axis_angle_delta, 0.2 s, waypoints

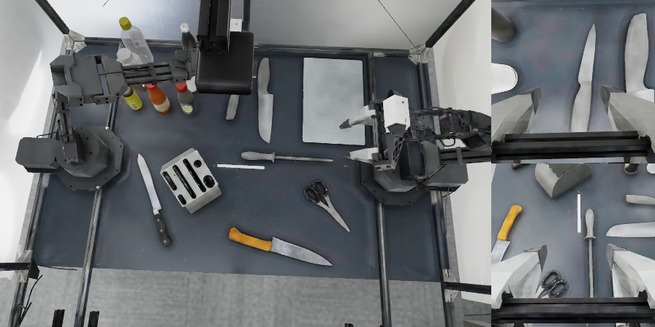R 0 -244 298, -1 81 -58, 100 1 0, 62. L 259 47 143, 48 6 -88, 1 -100 -6, 61. Camera -267 -27 1037, 26 1 -96, 5 -100 0

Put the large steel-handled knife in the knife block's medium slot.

right position: 0.0 0.0 0.0; rotation: -0.83 0.44 -0.34 0.2
left position: 1.4 -5.1 -1.6; rotation: -0.97 0.19 0.14 1.4; gripper: 6.2
